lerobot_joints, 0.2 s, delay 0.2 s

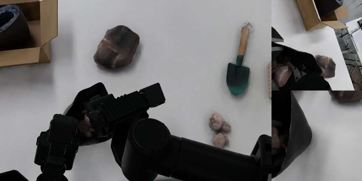R joints -53 -7 76 -85 -159 -44 -57, 451 133 116, 16 39 -91, -89 -33 -30, 42. L joints 2 31 -15 -134 43 67 39, 435 198 153, 76 1 -65, -19 -95 -23, 9. Camera 217 37 1031, 31 -1 -95, -4 -100 0
{"right_j1.pos": -52.7, "right_j2.pos": -6.6, "right_j3.pos": 75.5, "right_j4.pos": -84.7, "right_j5.pos": -158.9, "right_j6.pos": -44.5, "right_j7.pos": -57.2, "right_grip.pos": 39, "left_j1.pos": 2.0, "left_j2.pos": 30.6, "left_j3.pos": -14.9, "left_j4.pos": -133.9, "left_j5.pos": 43.4, "left_j6.pos": 66.9, "left_j7.pos": 38.6, "left_grip.pos": 8}

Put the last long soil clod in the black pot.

{"right_j1.pos": -51.9, "right_j2.pos": -4.1, "right_j3.pos": 75.9, "right_j4.pos": -79.2, "right_j5.pos": -159.2, "right_j6.pos": -41.5, "right_j7.pos": -54.9, "right_grip.pos": 0, "left_j1.pos": 2.0, "left_j2.pos": 30.6, "left_j3.pos": -14.9, "left_j4.pos": -133.9, "left_j5.pos": 43.4, "left_j6.pos": 66.9, "left_j7.pos": 38.6, "left_grip.pos": 0}
